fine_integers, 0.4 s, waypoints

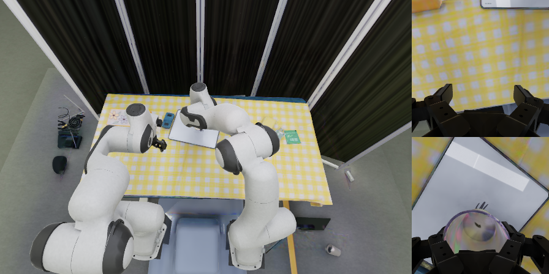R 583 46 91, 0 0 -100, -89 -46 0, 66. L 334 247 238, 0 0 -100, -14 -99 0, 85. Camera -101 -32 1232, 46 2 -89, 8 -100 2
58292,4571,9114,26855,-16233,-25,6593,33400,24708,23791,-31294,2225,82,8487

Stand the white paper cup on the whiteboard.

59486,11934,8445,27312,-15405,-125,6600,33399,24708,23795,-31296,2223,78,8500
